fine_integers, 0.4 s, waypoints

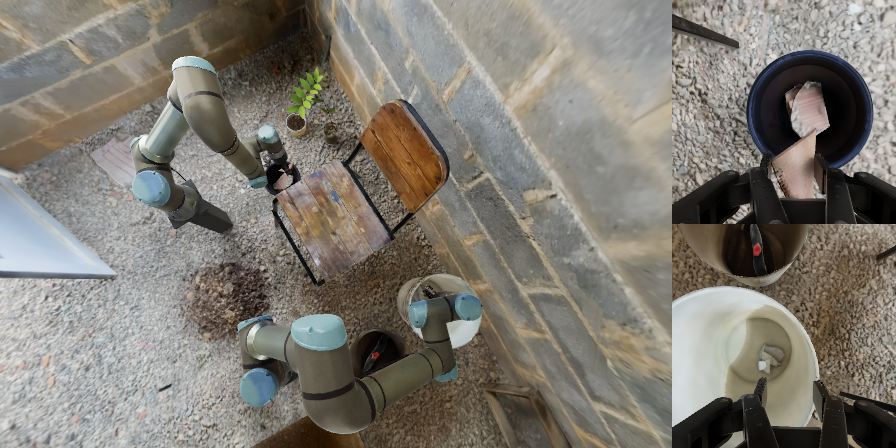R 654 -508 462, -1 2 -100, -19 98 2, 50. L 464 366 238, 0 -13 -99, 3 99 -13, 45. Camera 387 -241 1620, 10 16 -98, 84 -54 -1
65357,-50802,46174,2986,-31154,-374,4969,46419,36625,23811,537,31275,-2109,4543

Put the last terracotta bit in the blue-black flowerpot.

65367,-50811,46189,2983,-31169,-387,5019,42127,37181,11244,653,31332,-2003,592
